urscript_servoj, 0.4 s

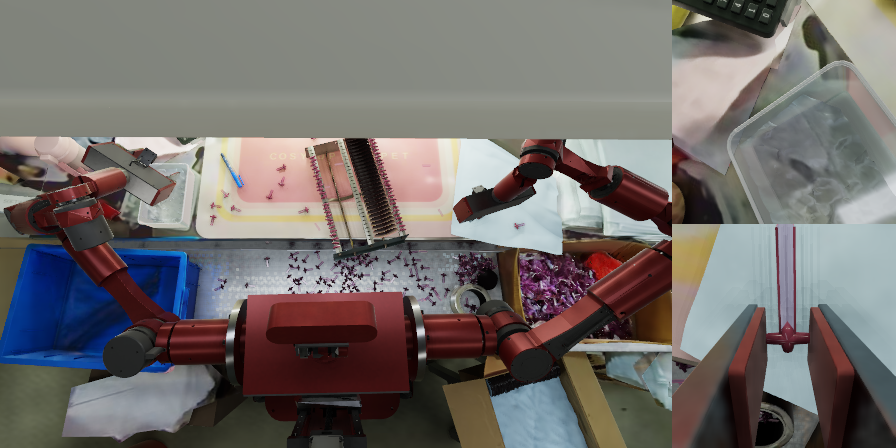R joints 36 43 -6 -111 120 101 49, 329 -391 192, 0 -1 -100, 29 -96 1, 16. L joints -18 51 -40 -121 -93 120 -40, 448 413 279, 58 -2 -81, -50 -80 -34, 92. Torso joints 386. Base. Camera 65 -20 1036, 28 -1 -96, -2 -100 0
servoj([0.6317, 0.7493, -0.1026, -1.9413, 2.1010, 1.7563, 0.8523]) # right
rq_move(209) # right
servoj([-0.3063, 0.8865, -0.7067, -2.1106, -1.6168, 2.1028, -0.7037]) # left
rq_move(0) # left
set_torso([0.386])
set_base([0.000, 0.000, 0.0000])

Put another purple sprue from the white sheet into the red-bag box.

servoj([0.8843, 0.6337, -0.3385, -2.0157, 2.2089, 2.0155, 0.7469]) # right
rq_move(250) # right
rq_move(1) # left
set_base([0.000, 0.000, 0.0009])
